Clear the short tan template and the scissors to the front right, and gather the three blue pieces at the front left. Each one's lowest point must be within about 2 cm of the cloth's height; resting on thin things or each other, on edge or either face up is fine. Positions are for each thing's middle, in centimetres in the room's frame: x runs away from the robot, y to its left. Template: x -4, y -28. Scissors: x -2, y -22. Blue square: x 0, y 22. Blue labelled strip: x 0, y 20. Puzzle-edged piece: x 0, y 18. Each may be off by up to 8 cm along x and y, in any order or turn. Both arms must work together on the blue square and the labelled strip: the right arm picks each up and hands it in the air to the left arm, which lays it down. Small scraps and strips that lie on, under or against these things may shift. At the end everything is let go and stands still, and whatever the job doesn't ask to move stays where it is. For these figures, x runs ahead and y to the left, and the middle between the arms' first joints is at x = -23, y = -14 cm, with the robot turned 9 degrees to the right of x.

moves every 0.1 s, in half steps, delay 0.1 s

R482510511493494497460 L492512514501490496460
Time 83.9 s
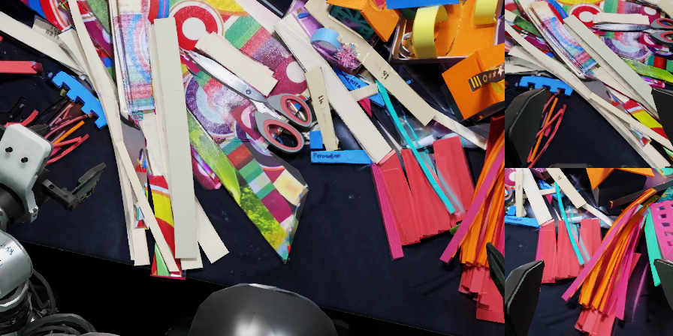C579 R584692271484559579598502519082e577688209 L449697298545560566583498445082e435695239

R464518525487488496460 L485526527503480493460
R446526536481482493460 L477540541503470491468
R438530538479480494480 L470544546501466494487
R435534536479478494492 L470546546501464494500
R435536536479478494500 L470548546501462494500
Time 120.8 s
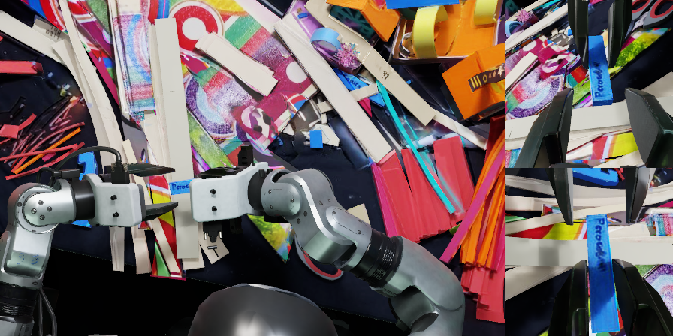C579 R485714290428567518494469595018e554688254 L478714289584550521506531405040e432692232

L508510501
L511510502
L507508503500500500460
L502506502500500500460
L500506500498500502474
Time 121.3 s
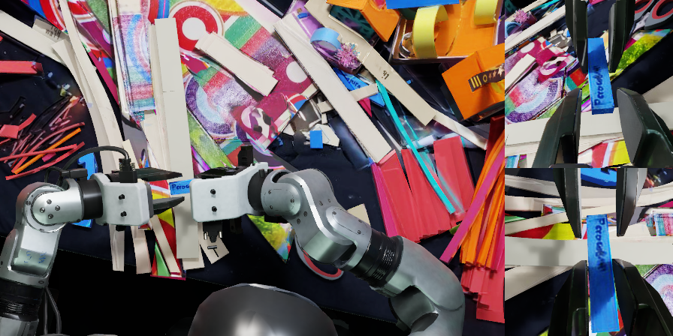C579 R485714290428567518494468595017e554688254 L480715289584549521506531405016e432693232

L498504498498500502485
L498504498498500502485
L498504498500500502485
L498504500
L498504500
L498504498
L498504498
L498504498
L498504500
L498504500
L498504500
L498504500
L498504498
L498504498
L498504500
L498504500
R500498502500500500518 L498504498
R500498502500500500518 L498504498
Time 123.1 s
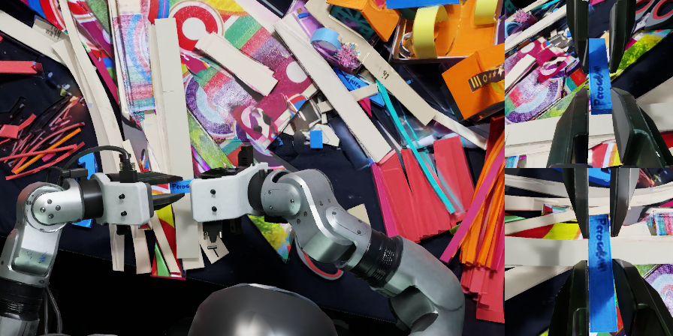C579 R485714289428567518494469595019e554688254 L480715289584550521506531405016e432693232

R500498502500500500515
hold
hold
hold
hold
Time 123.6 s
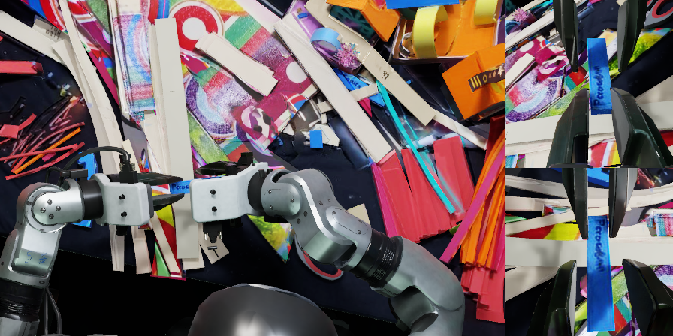C579 R485714289428567518494469595034e555688254 L480715289584550521506531405015e432693232

R512490498503502504500 L487496498
R526480495506502509500 L475492494
R536486496506506521500 L457492496497492496490
R538498495503510530500 L449492499494486491490
R543508500500516535500 L440496503492480489490
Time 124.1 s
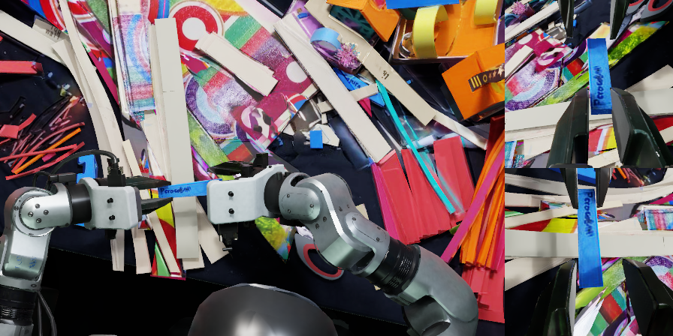C579 R491713289423560522501466594034e559690249 L474715288583551523509528404015e432692230

R547510504499518537500 L434500506492480489490
R550512507492524536500 L430502507492478491490
R553512511488528535500 L430506507493478493490
R551510511485530531500 L430506505493476493490
R551510513483532530500 L430506505493474495490e490482490
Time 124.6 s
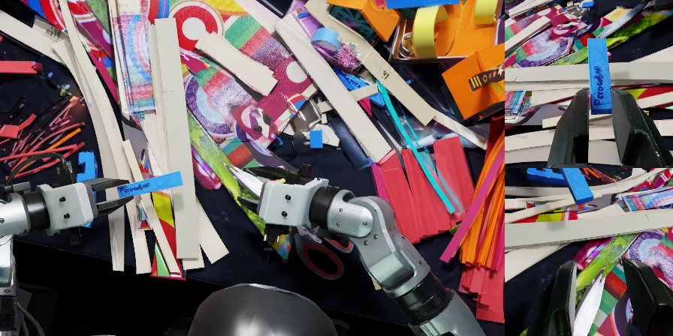C579 R502716291416542535526475593034e565696236 L460717288581548532525521405015e431691227

R547508514480532526500 L429506503493474495490e488480490
R545508514480534524500 L431506502495474495490
R543508513478534522500 L436504504497472494490
R541510511475536521500 L435506500495474497490
R537508512473536519500 L436508495493474497490
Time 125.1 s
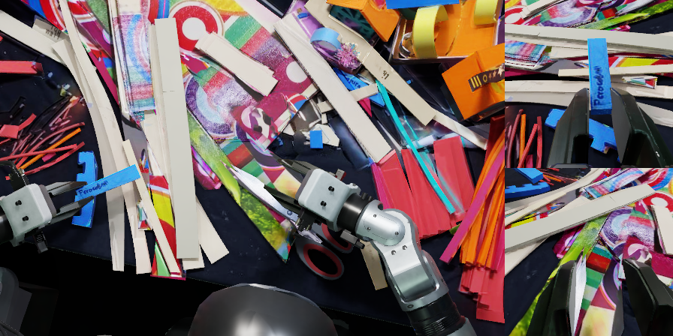C579 R512718295421533551552494585034e566698229 L446720288575549544542515411015e430689225

R533506512473536519500 L436510495493474495490e493486495
R529506513473536517500 L439512491493472495490e493486495
R526510511472536515500 L441514490493474495490
R524512510472536511500 L447516489495474495490
R522514510471536507500 L447516489495476495490
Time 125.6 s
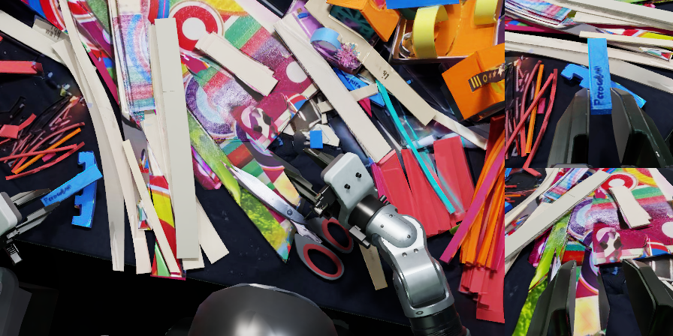C579 R519718300434535566573514567034e563700227 L433724286567550554559509419015e430688224

R520518511472536503500e470516501 L451516489495478495490
R518522511472536501500e465518506 L455516490495480495490
R519522513475536494500 L462520491495480495490
R522528510473534487500 L466520490497480494490
R507518503482520491500 L477512494497486496490e497494505
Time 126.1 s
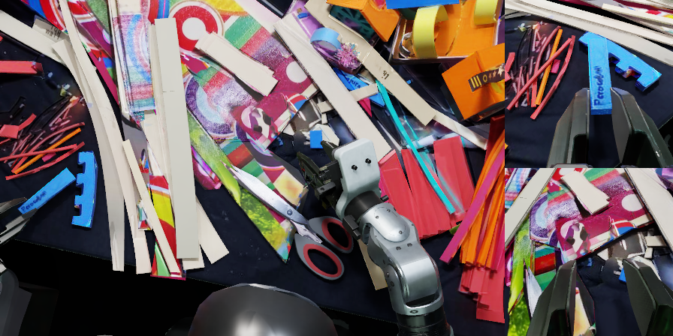C579 R524721305455548575589523539034e557703229 L425728284561550562570504428015e430689226

R504518499484516489500 L481514495497488496490e497494505
R504518499485516486500 L487516498497488494490
R500514500485514486500 L490518500497486494490
R502516500487514482500 L494516499497492496490
R502516498488512480500 L496514501
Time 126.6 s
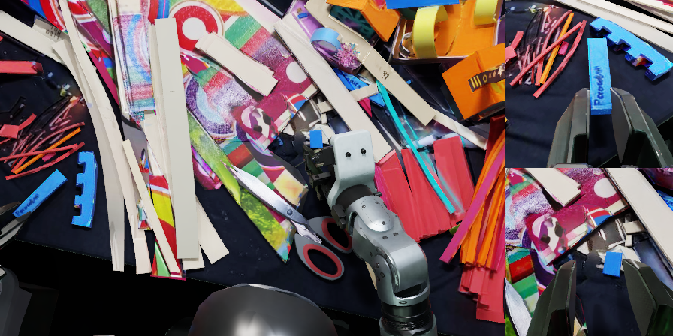C579 R527723306471559575596518523034e552704233 L423731283558549565575500434015e430690227

R502518498487512476500 L498514500
R501516496491506481500 L497514494
R501514494490506479500 L499514494
R501512492489506474500 L499514496
R499508492489506474500 L500514498
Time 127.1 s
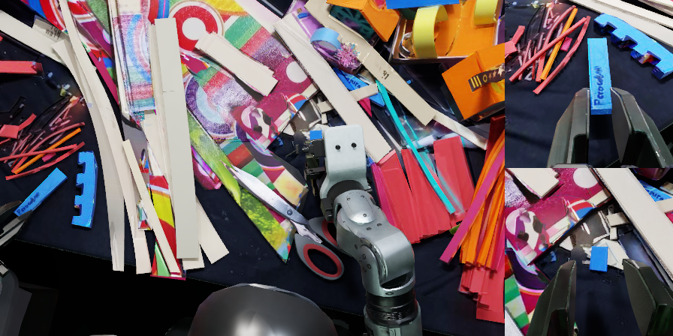C579 R528725307486567573599506514034e547703237 L423733284557549566575500434015e431691229

R497508492493502483500 L499510496498500500516
R497508492496498491500 L499506494496500501516
R493504495499496494500 L499504496498500500513
R491502494499496496500
R491504496
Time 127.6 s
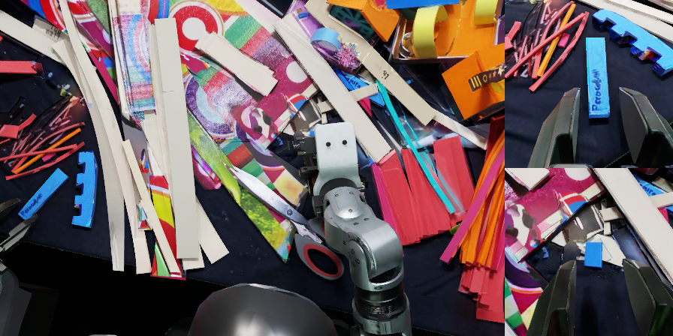C579 R529726306492570571599500511034e544703238 L423734284557548566575500434030e432692230

R489502496 L499502496
R491502496 L499502496
R489502496
R489502496
R489502496
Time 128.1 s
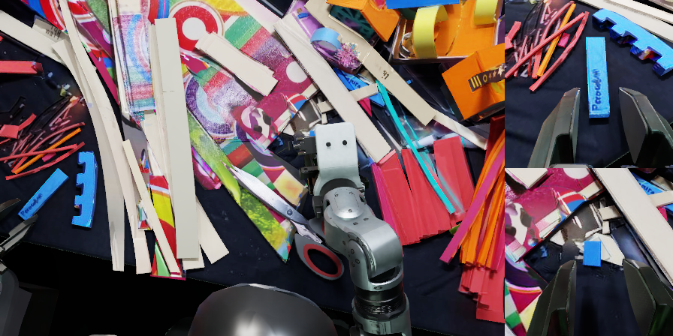C579 R529726306492570571599500511034e544703238 L423735283557549566575500434030e432692230

R489502496
R489502496
R491500496
R495500497
hold
hold
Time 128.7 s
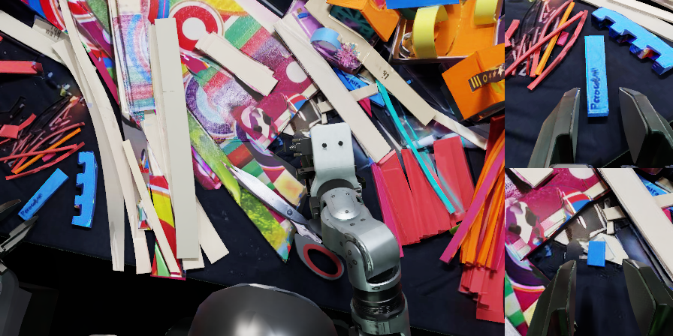C579 R528726306492570571599499512034e544703238 L423735283557549565575500434030e431691229

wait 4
R499522508498504500500 L495478495
R501544518498508500500 L490456490
R502554522500510500500 L488432492
R499548518500508500500 L492424501
R500530512 L495444505
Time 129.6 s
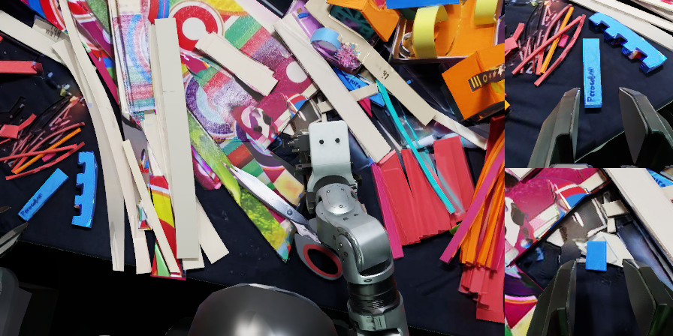C579 R528733309495570571600498508034e544703238 L421727280557552564575499434030e429687224

R499524508 L497468509506498499500
R499520508 L497486509
R499516508 L497492505
R501508504 L496494503
R502508500498500498466 L496494501
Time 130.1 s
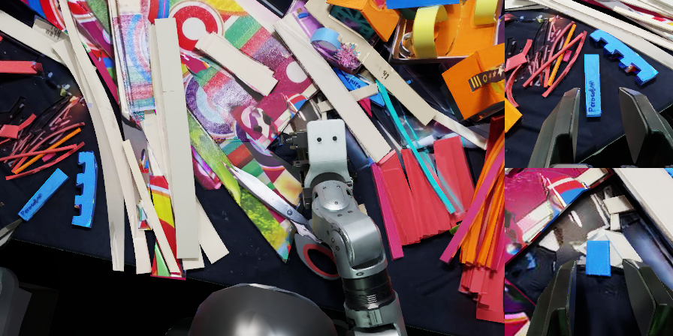C579 R527736311496569572600499507034e544703238 L421724281558550565575499434030e428684222

R502506498498500498466 L496494501
R499508496496498501479 L496496503
R497506496498498500483 L496496503
R497506496496498501483 L496496503
R499506496496500501483 L496496503
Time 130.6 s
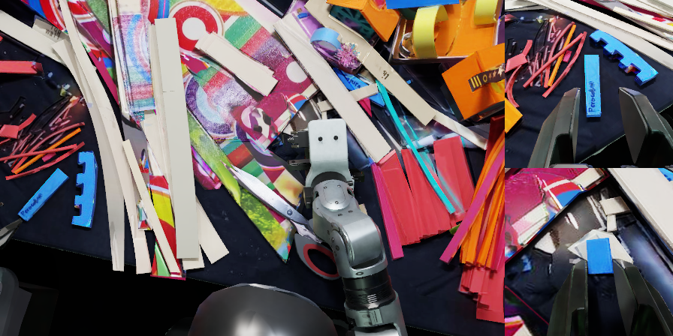C579 R528736311497569572600498506018e544703238 L421723281558550565575499434030e428684222

R499494492 L496496503
R498484488 L496496501
R498476488 L496496501
R499478494 L496496501e494490503
R499484494 L496498501e494488503
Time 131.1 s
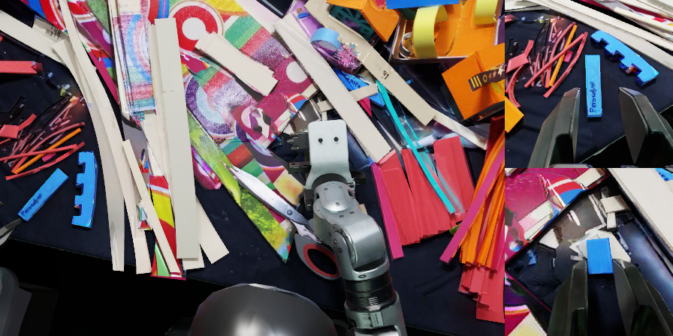C579 R528733309496571571600498507018e543703238 L421723281557550565575500434030e428684222

R497484496
R497486496
R497486496
R497484496
R497482496
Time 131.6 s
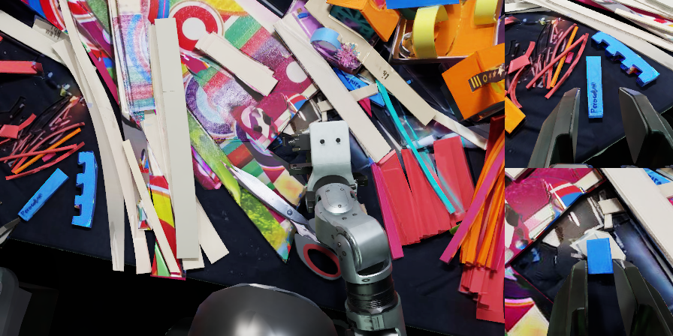C579 R528731308497571571600498507018e543703238 L421723281557549565575500434030e428682222

R496486499
R496490501
R496494503
R496494503
R496494503
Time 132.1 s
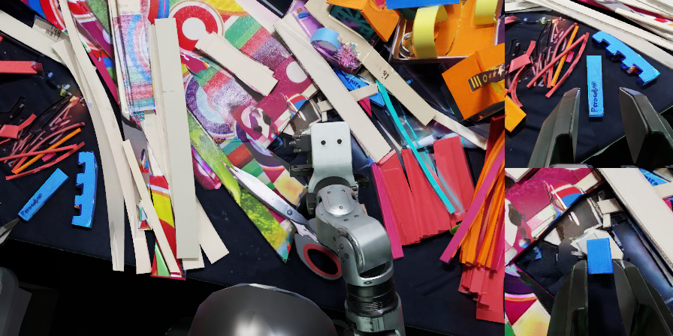C579 R528730307497571571600498507018e543703238 L420723281557550566575500434030e427682222

R496494503
R496494503
R496496503
R496496503
R496496503
R497496505
R496496503
R496496503
R497496505
R484488503508484501490 L516484507506510497509
R472478501516470499490 L533470514509518496509
R459470497522460498490 L555456523516530497505
R454470492520458500490 L566448527520536496500
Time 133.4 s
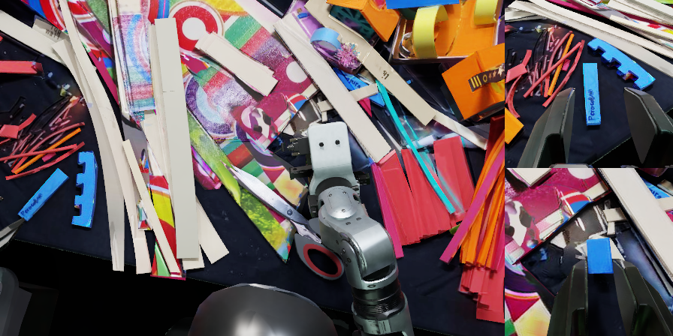C579 R526727308488566574598495520018e547703238 L425720283563546563570502429038e427682223

R466480492513472502490 L546464520514526497500
R466480490513472502490 L552470517514526497500
R463476488514468499490 L562472519516530499500
R474480491512476500490 L553478515512526500500
R472480489512474500490 L559486512511528502500
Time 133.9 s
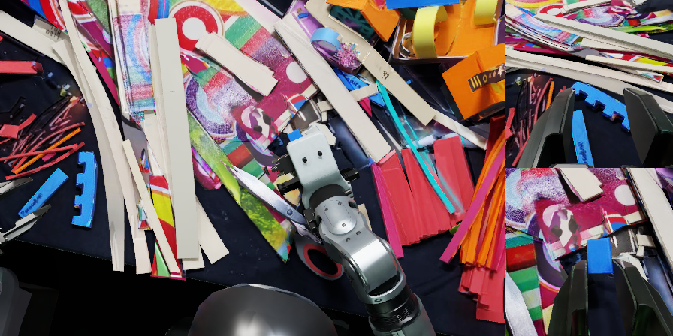C579 R519723305471559575590491542018e554702236 L436712287575539553554509417038e427681225

R470472489514470499490 L569492508511532504500
R476478490512474498490 L560492507509528504500e495492517
R474474492514474497490 L564498505509528506500e495492517
R474472491516472497490 L572500505509530506500
R482474493516476497490 L566500504511526502500
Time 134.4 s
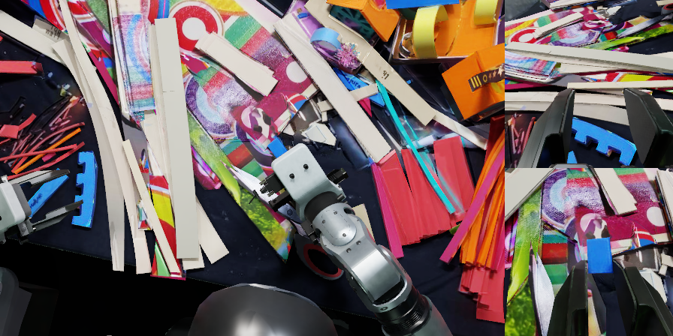C579 R512720302456554571579487559018e559700236 L449711289583538540537516408038e426681228

R480476489516476497490 L567506502509528506500
R479474487518472497490 L575508501510530508500
R484478491515476495490 L567508498508528509500
R481478487515474495490 L568508496508528513500
R479478484515470495490 L574508495509530515500
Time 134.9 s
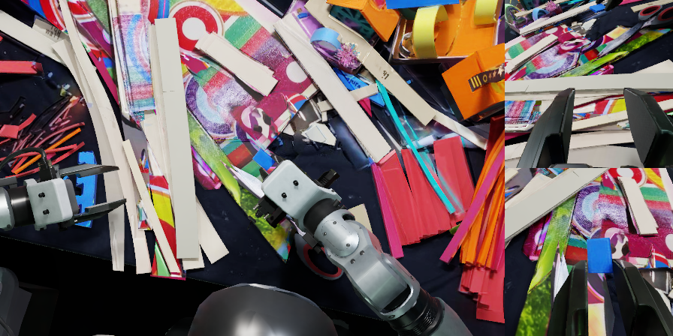C579 R507717297443550565566480573018e564697236 L463712289588540526518523404038e426682232

R487482486515476495490 L566504496508526513500
R485482484515474495490 L568502492511526514500
R482484481515472495490 L570500491511526516500
R489486486513476494490 L562498493511524514500
R489486486513478496490 L553496490510520512500
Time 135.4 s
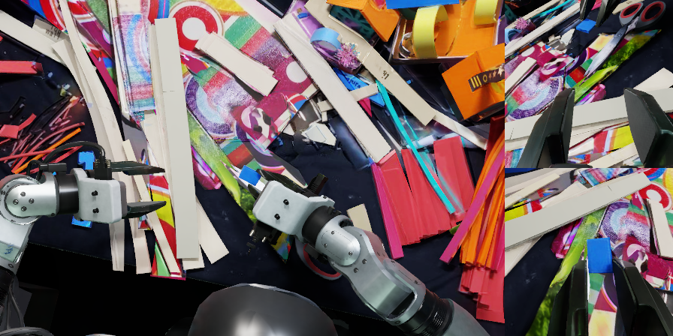C579 R503716291432548555548472583018e568694236 L477712288587547513497531405038e426681237

R492488487513480496490 L547494491510518512500
R492490489513482496490 L545490492510518512500
R493488493511484496490 L537492493508516511500
R498488498509488496490 L527496493507512507500
R500490500509490496490 L524496496507508507500
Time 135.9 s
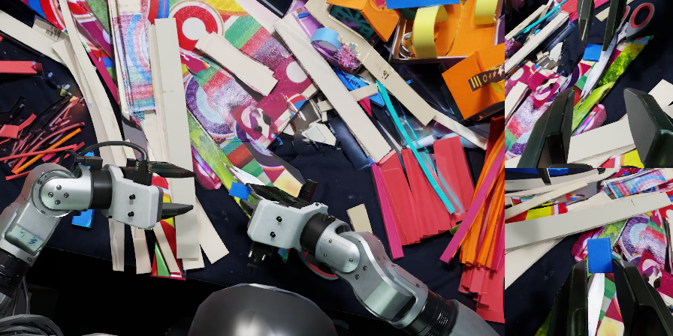C579 R501715287426548547534466588018e570692236 L485711287585552506485535408038e426680241

R500490500509490496490 L520496496507508507500
R500490500509490496490 L518494497507508507500
R502490500509492496490 L516494497507506505500
R500490502508492497490 L516494497507506505500
R500490502508492497490 L516494497507506505500
